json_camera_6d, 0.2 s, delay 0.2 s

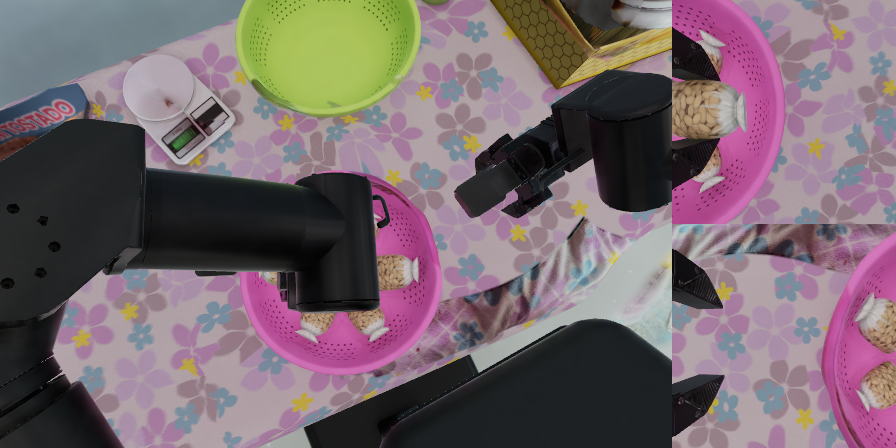R 268 -58 822, 0 18 98, -54 -83 15, 65. L -78 72 780, -20 19 96, -4 -98 18, 53. Camera 951, 0 -18 -98
{"right": {"position": [0.268, -0.058, 0.822], "rotation": [-0.844, 0.528, -0.094, -0.536, -0.831, 0.148], "gripper": 0.065}, "left": {"position": [-0.078, 0.072, 0.780], "rotation": [-0.978, 0.006, -0.207, -0.045, -0.982, 0.182], "gripper": 0.053}}

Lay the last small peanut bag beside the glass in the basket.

{"right": {"position": [0.268, -0.058, 0.822], "rotation": [-0.844, 0.528, -0.094, -0.536, -0.831, 0.148], "gripper": 0.065}, "left": {"position": [-0.079, 0.075, 0.792], "rotation": [-0.978, 0.006, -0.209, -0.045, -0.982, 0.181], "gripper": 0.040}}
